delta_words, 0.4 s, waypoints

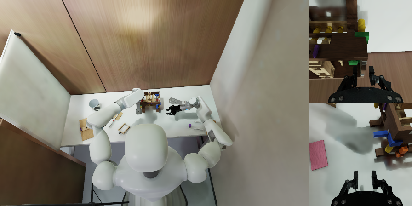R 84 1198 646, -76 64 7, 9 -1 100, 27. L -154 1137 753, -4 87 50, -100 -2 -4, 23. Camera 1298, -2 85 52, 100 3 0

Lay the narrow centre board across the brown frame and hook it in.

R right 0 tipaway 0 open 1 L left 2 up 10 near 2 tipaway 0 open 4
